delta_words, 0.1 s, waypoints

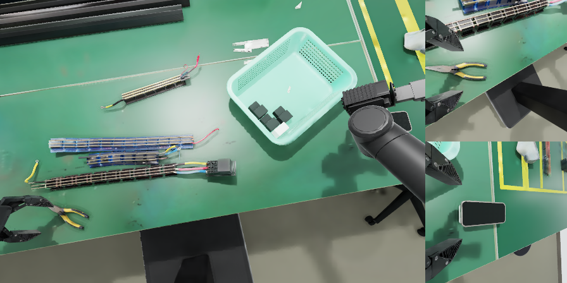R 518 658 209, 64 77 6, 9 0 -100, 101. L -513 706 -97, 40 91 -14, -32 0 -95, 80. Camera 808, 0 98 20, 100 0 0

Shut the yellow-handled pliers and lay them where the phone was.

done
